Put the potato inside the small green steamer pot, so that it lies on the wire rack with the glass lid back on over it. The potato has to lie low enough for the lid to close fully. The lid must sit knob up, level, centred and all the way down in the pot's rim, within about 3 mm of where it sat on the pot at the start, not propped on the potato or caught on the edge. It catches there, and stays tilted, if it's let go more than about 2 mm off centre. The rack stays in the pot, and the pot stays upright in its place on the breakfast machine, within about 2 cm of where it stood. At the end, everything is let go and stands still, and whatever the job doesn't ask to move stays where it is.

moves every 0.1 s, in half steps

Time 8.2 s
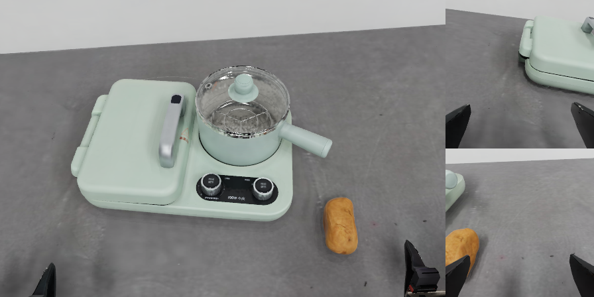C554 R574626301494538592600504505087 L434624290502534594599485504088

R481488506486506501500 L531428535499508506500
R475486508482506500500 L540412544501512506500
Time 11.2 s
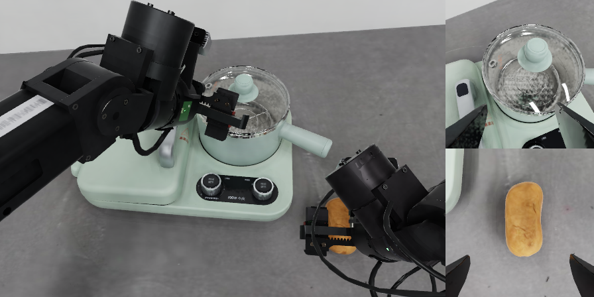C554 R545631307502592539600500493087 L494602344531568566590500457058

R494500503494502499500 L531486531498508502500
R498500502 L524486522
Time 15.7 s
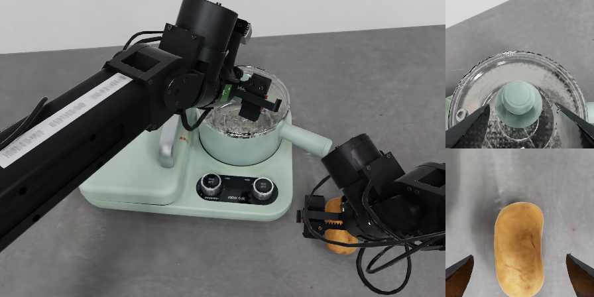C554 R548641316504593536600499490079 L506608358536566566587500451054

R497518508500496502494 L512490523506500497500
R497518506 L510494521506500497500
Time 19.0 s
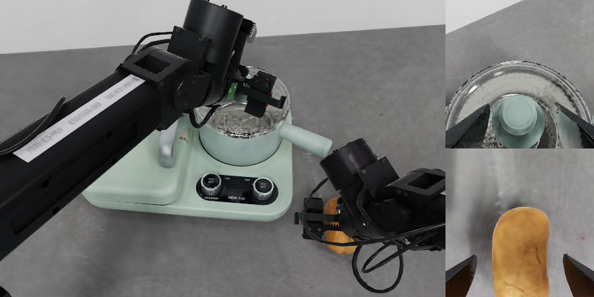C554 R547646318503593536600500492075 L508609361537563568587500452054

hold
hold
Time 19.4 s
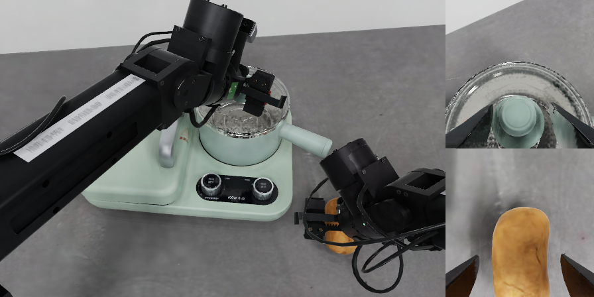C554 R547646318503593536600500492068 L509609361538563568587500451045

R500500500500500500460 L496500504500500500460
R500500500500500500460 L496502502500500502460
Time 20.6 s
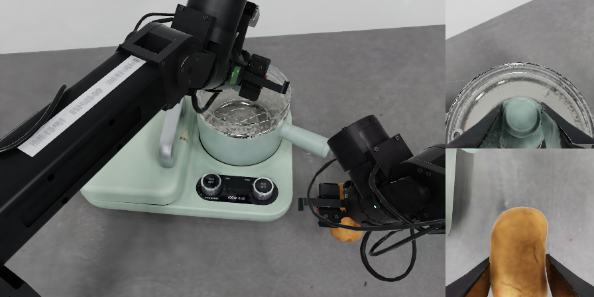C554 R547634319501593537600500495044 L508604363535565568588501453030

R496424502504484500490 L487454513504492498490
R491424507504482500490 L471464513504492498490
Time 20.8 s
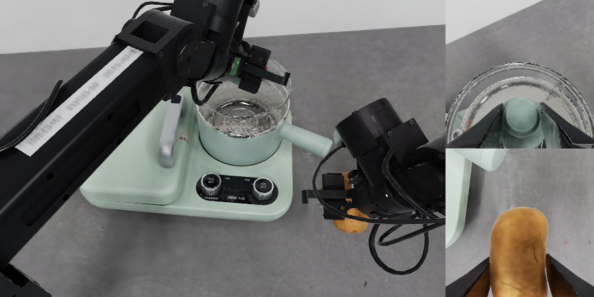C554 R546626319499592539600501500044 L508602364534565568589501454030

R489424511504482500490 L452470516504490498490
R487424513504482500490 L440468517504488498490
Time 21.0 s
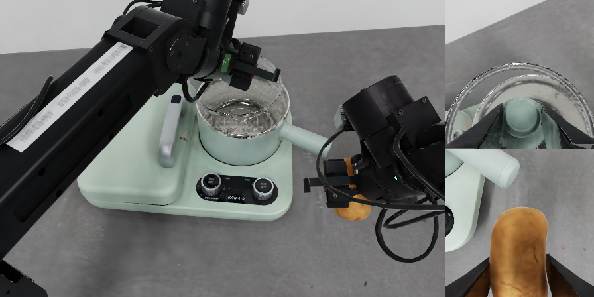C554 R545619321497591540600501506044 L503602365531566568590501457030

R491452505502488500490 L461466511506492497490
R485458513502488502490 L457468510506492497490
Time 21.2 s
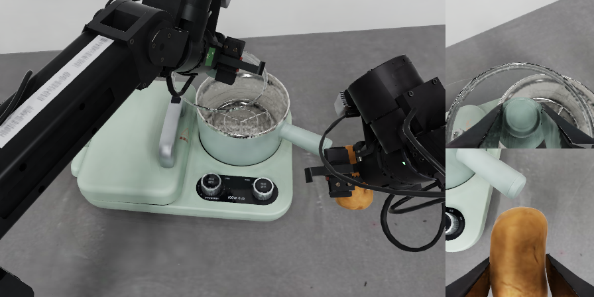C554 R544615321495591541600501510044 L498601366529566569592502460030

R478450520504486502490 L443472513506490497490
R469436531508484503490 L428470516507488495490
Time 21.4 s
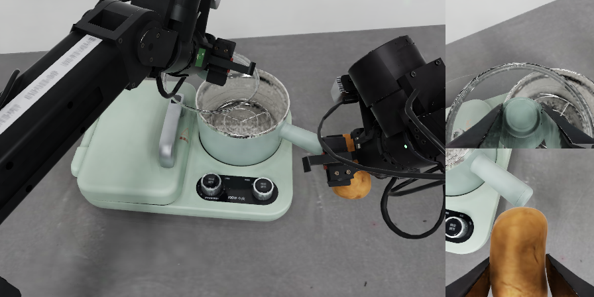C554 R542609324493590543599502514044 L493601366528567569593501462030

R465446535506484501490 L416466521509484495490
R460460539504484500490 L420468517508486497490
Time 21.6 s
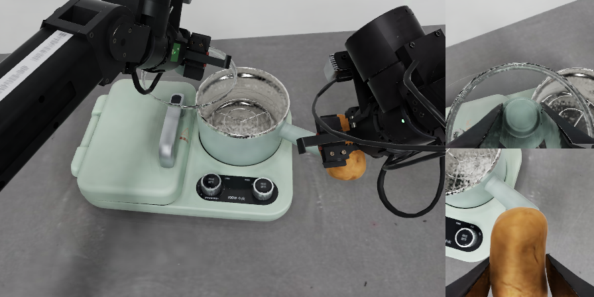C554 R538604328491589544598501518044 L484601368524567571595501467030

R458468538504482502490 L428470516508488497490
R454478544504482502490 L436472514508490497490
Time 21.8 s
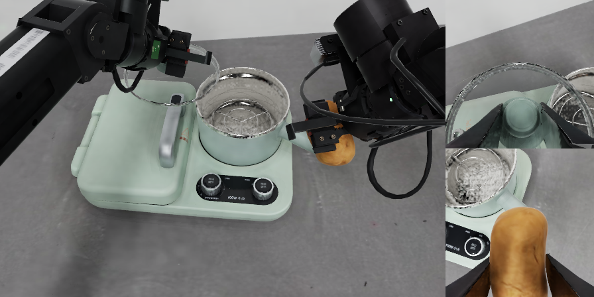C554 R535602332488589545597501524044 L477601369521567572596501471030

R447486551506482503490 L438472515508492497490
R445492553506482503490 L443470513508492497490
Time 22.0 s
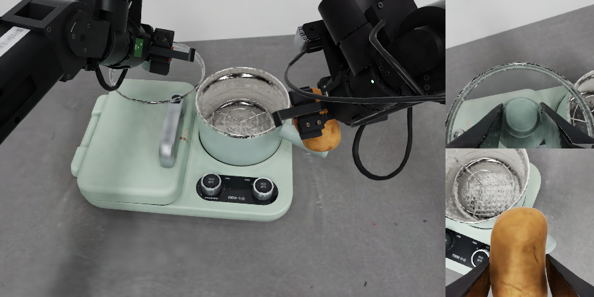C554 R530601337485588545596501529044 L471601369519567572597501474030

R443494555506480503490 L455470510508494497490
R441494557508480503490 L467472509510494497490
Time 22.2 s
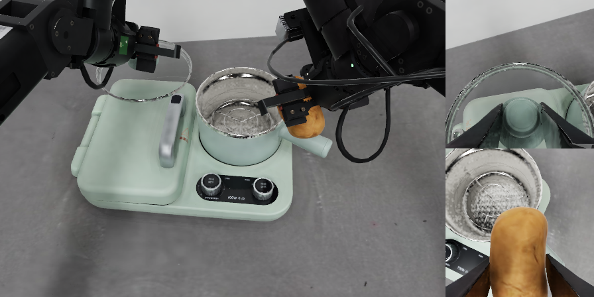C554 R525601343482587546594501534044 L467600370517567573597500477030

R443498555506482503490 L473472508510496499490
R463496535504488502490 L485472507508498499490
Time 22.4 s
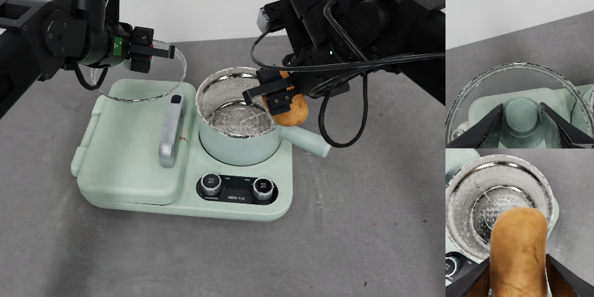C554 R520601348480587546592501539044 L465601370516566573598501478030

R467496527504490502490 L491470507508498499490
R465496531504488502490 L495470506508500497490
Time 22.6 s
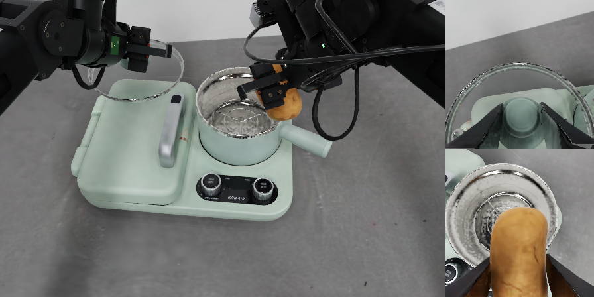C554 R518601350479586547591500541044 L464601370516566573598501478030

R463500533504488502490 L495470506508500497490
R470502525502490502490 L495470506508500499490
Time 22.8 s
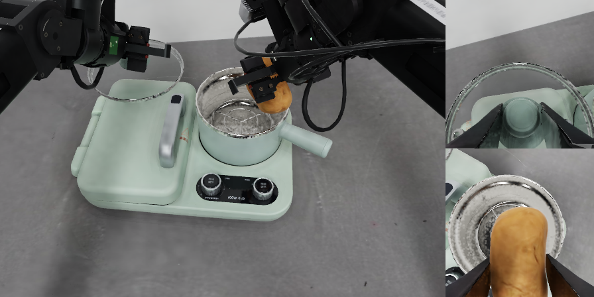C554 R515601354477585547590500544044 L464601370516566573598500478030

R478498516502492502490 L497470506508500499490
R481498512502494502490 L499470506508500499490
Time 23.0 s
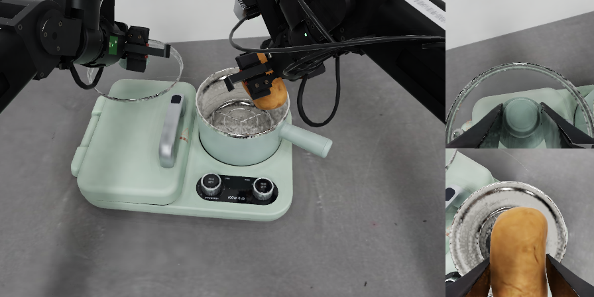C554 R514601355476585547589500546044 L463601370516566573598500478030

R481498512502494502490 L500470504508500499490
R483500513502494502490 L500472504508500499490
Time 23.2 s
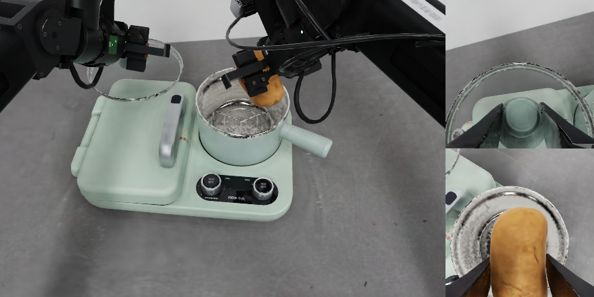C554 R512601356475585547588500547044 L463600370516566573598500478030

R483500511 L499472506508500499490
R483500511500494502490 L499472506508500499490
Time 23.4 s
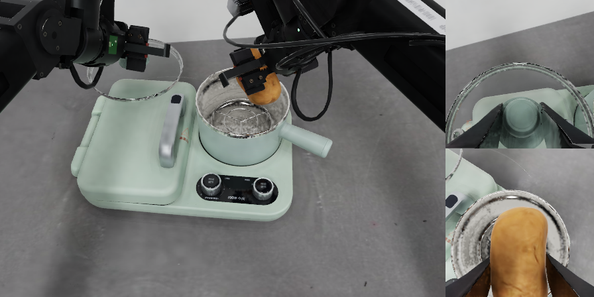C554 R511601358475584547588500548044 L463600370516566573598501478030

R485500509 L500472504508500499490
R488500505 L500472504508498499490
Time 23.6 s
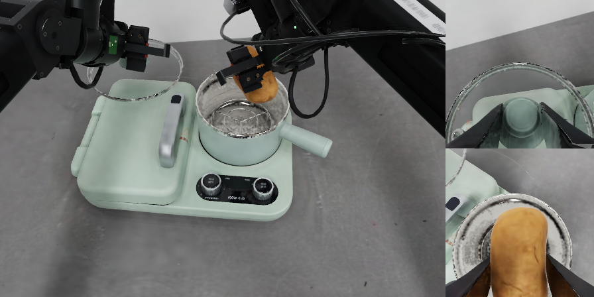C554 R510601358474585547587500549044 L463600370516566573598501478030

R490500505 L499472506508498499490
R492500503 L499472506508500497490
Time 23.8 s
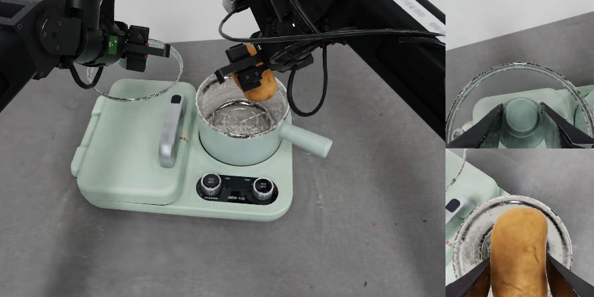C554 R510601359474585547587500549044 L463600370516566573598501478030

R494500501 L497472506508500497490
R494500499 L500472504508500499490
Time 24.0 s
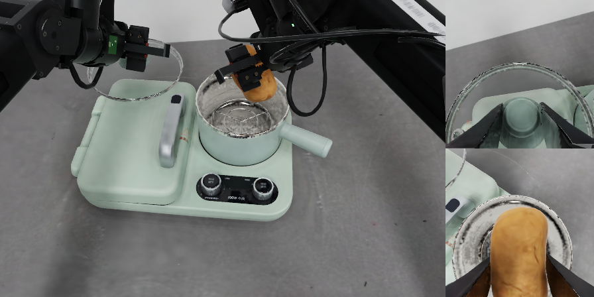C554 R510601359474585546587500549044 L463600371516566573598500478030

R494500499 L500472504508498499490
R494500499 L499472506508498499490
R494500501 L499472506508498499490
R494498501 L500472504508498499490
R494498499 L500472504508498499490
R494498499 L497472506508500497490
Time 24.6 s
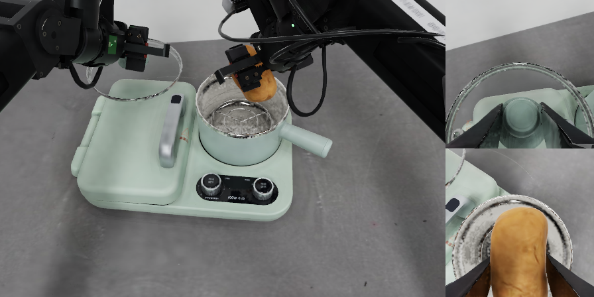C554 R510602359474585546587500549044 L463600371516566573598501478030

R494498501 L497472506508500497490
R494498501 L502472504508500497490
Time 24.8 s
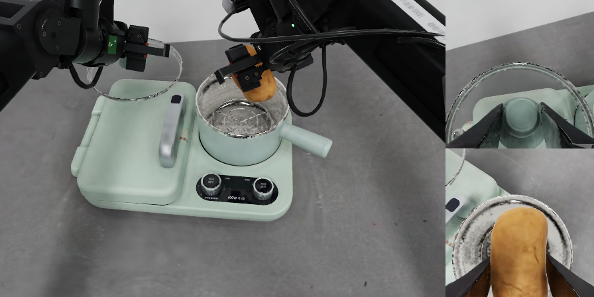C554 R510601359474585546587500549044 L463600371516566573598500478030

R494498499 L500472504508498499490
R494500499 L500472504508498499490
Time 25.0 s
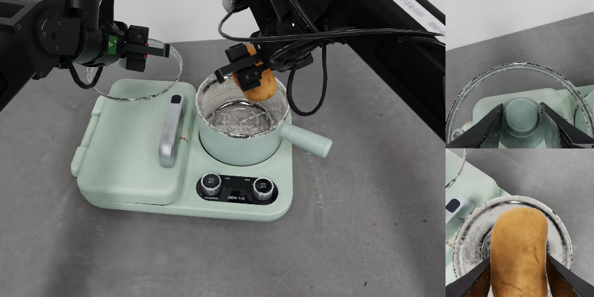C554 R510601359474585546587500549044 L463600371516566573598500478030

R494500499 L500472504508498499490
R494500499 L499472506508500499490
R494500499 L499472506508500497490
R494500499 L500472504508500497490
R494500499 L500472504508500499490
R494500501 L500472504508498499490
R494500501 L500472504508498499490
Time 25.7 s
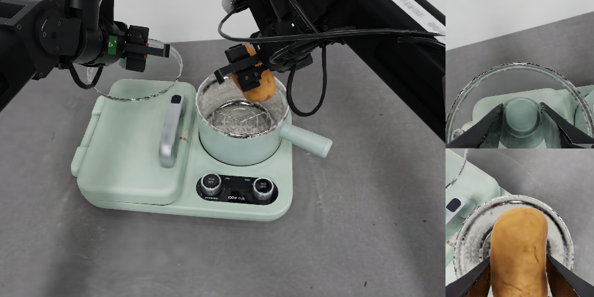C554 R510601359474585546587500549044 L463600371516566573598500478030

R496500502 L500472504508498499490
R496498502 L499472506508500499490
L500472504508500497490
L500472504508500497490
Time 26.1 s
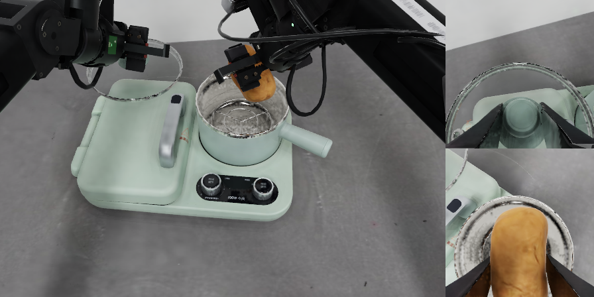C554 R510601359474585546587500549044 L463601370516566573598501478030

L502472504508500499490
L499470506508498499490
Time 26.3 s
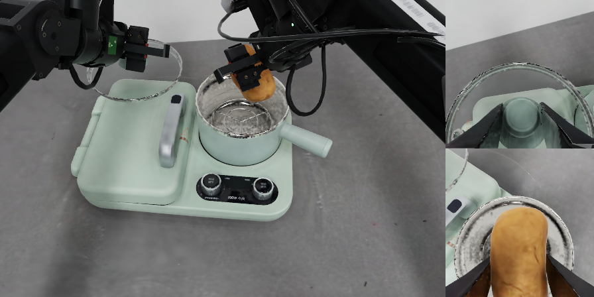C554 R509601359473585546587500549044 L463601370516566573598500478030

L499472506508498499490
L499472506508498499490
L499472506508498499490
L499472506508500497490
R498508502 L499472506508500497490
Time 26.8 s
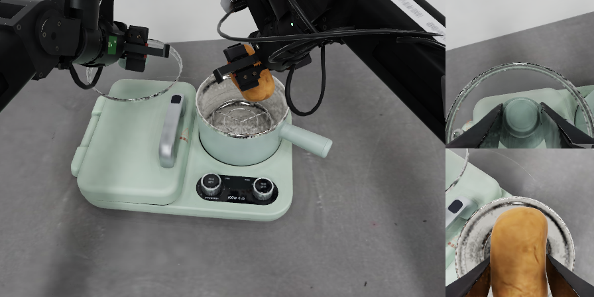C554 R509601359473584546587501549044 L463600370516566573598501478030

R496516504 L502472504508500499490
R490542505494498495490 L499472506508498499490
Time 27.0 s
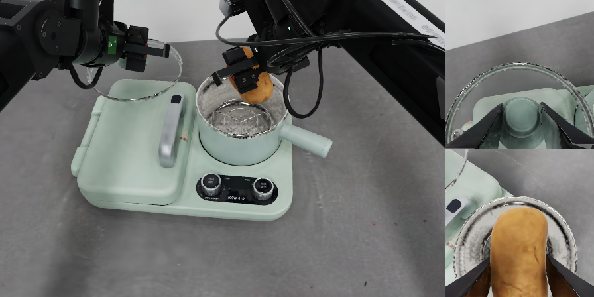C554 R509603359473585546587500550044 L463600370516566573598500478030

R485562509489498493490 L499472506508498499490
R490550505491500493490 L499472506508500499490
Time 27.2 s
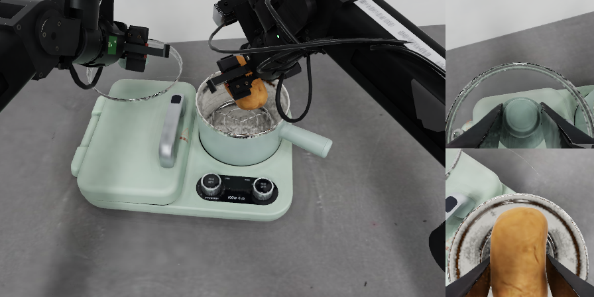C554 R507610360475587542586500550044 L463600370516566573598501478030

R498552500491500493490 L499472506508500499490
R500556500490500495490 L502472504508500499490
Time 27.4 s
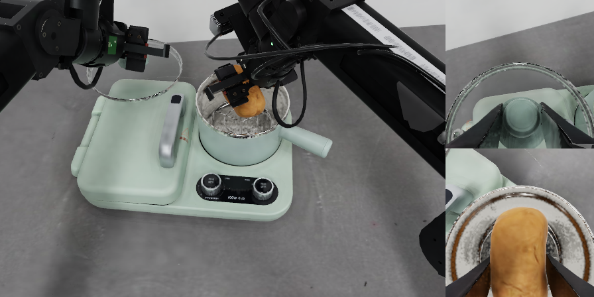C554 R506614360476588540586500550044 L463600370516566573598501478030

R500552502490500495490 L499472506508498499490
R502550500490500495490 L499472506508498499490
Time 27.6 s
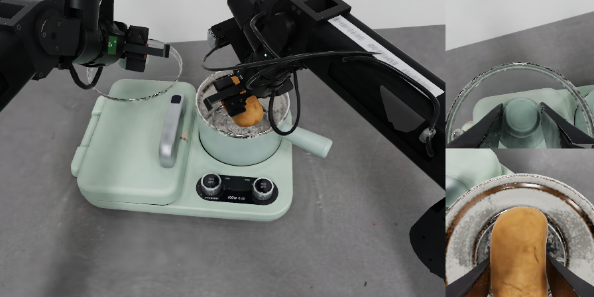C554 R506619360478590537586500551044 L463600370516566573598501478030

R504540498494500495490 L499472506508498497490
R504530500 L499472506508500497490
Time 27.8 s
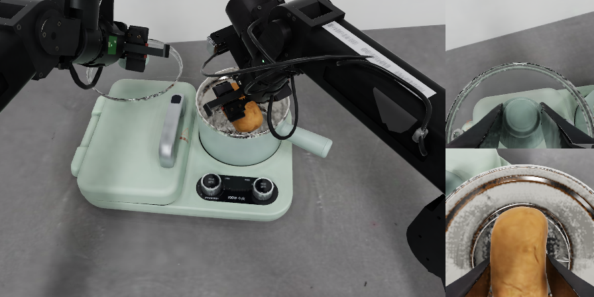C554 R506623360479591535586500551044 L463600370516566573598501478030

R504520502496500498490 L499472506508500499490
R502506502498500500518 L502472504508500499490
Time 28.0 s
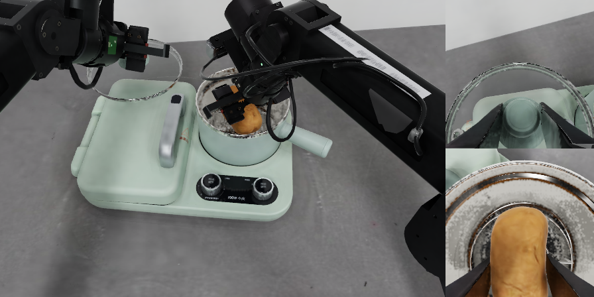C554 R506624360479591535586500551045 L463600370516566573598501478030

R504504498498500498518 L500472504508498499490
R504504498498500498514 L499472506508498499490
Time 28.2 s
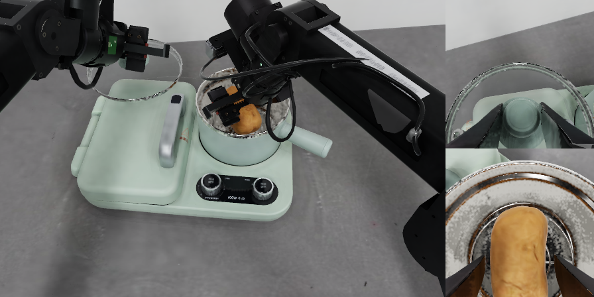C554 R506624360479591535586501551060 L463600370516566573598501478030

R506504499 L499472506508498497490
R506504499 L499472506508500497490
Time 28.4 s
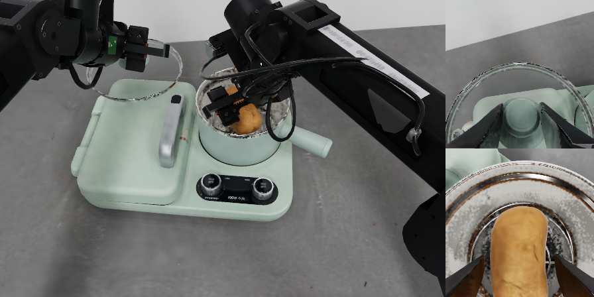C554 R506624360479591535586501551060 L463600370516566573598501478030

R504504498 L501472506508500499490
R504504498 L502472504508500499490
R506498497 L500472504508498499490
R508494497 L499472506508498499490
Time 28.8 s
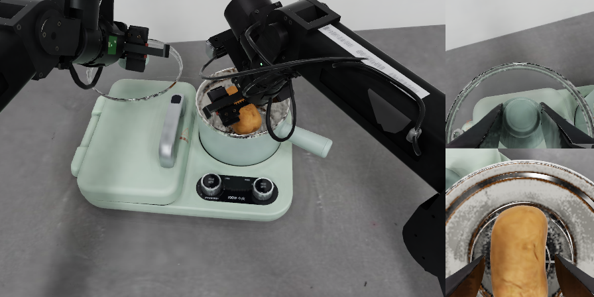C554 R506624360479591535586501551060 L463600370516566573598501478030

R511468489 L499472506508498497490
R516444481 L499472506508500497490
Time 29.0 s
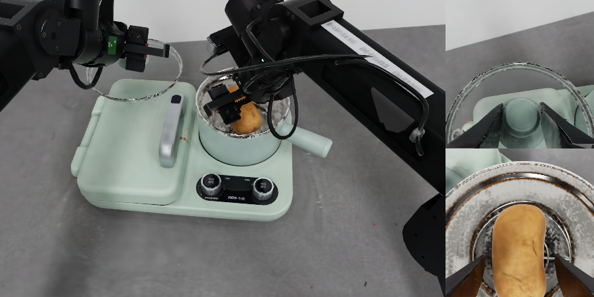C554 R506621359479592534586501551060 L463600370516566573598501478030

R520430474 L499472506508500499490
R525428466 L501472506508500499490
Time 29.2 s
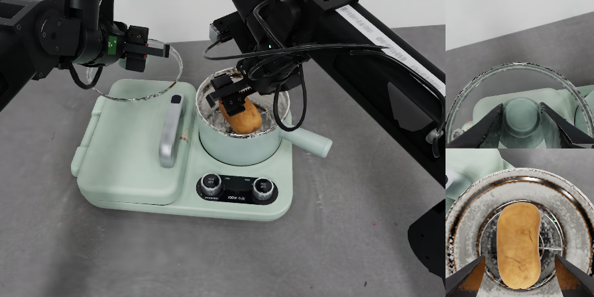C554 R508613357479591535586501551060 L463600370516566573598501478030

R523446470 L500472504508498499490
R530458460 L506472505508500499490
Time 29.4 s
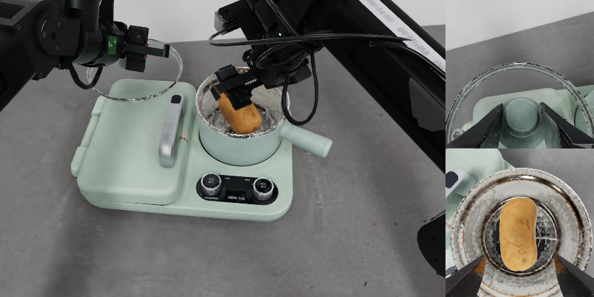C554 R510608354479591535586501551060 L463600370516566573598501478030

R537466447 L510472503508500497490
R530468455 L510472503508500497490
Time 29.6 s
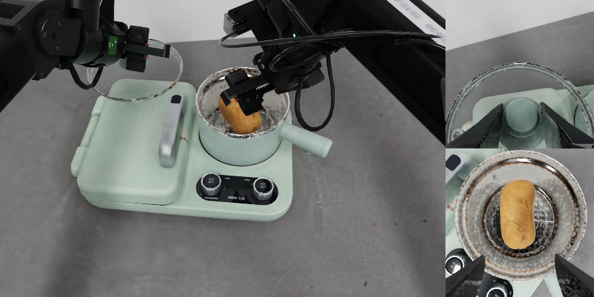C554 R513605349479592534586501551060 L464600370516566573597501478030

R530476455 L528472501508504497490
R535488443 L547472496508508499490
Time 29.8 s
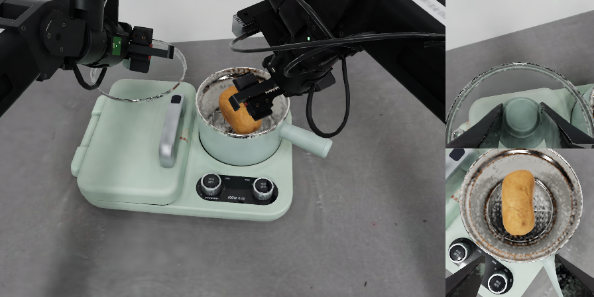C554 R516604344479592533586501551060 L466600370517566573597501476030

R538486439 L555472495508510499490
R535484443 L565474494508510497490
